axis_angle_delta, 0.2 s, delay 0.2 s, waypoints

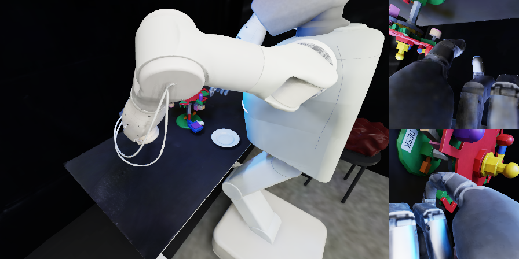R 413 -55 179, 33 58 -75, -9 81 58, 0, tips -39 -91 193, -39 -95 193, -26 -75 100, -5 -78 93, 13 -85 83. L 504 297 183, 34 -55 -77, 94 23 25, 22, tips -42 80 195, -42 109 195, -25 77 99, -4 79 94, 15 84 84. Camera -80 660 622, 51 -60 -62, -77 -64 0

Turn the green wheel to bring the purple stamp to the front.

right position: 1.1 0.3 -1.0; rotation: -0.07 0.17 0.98 3.2; thumb: -0.1 0.1 0.1; index: 0.0 0.0 0.0; middle: 0.0 0.0 0.0; little: 0.0 0.0 0.0
left position: 0.0 0.0 0.0; rotation: -0.53 0.50 0.68 0.1; gripper: 2.4; thumb: 0.0 0.1 0.0; index: 0.0 -0.1 0.0; little: 0.0 0.0 0.0
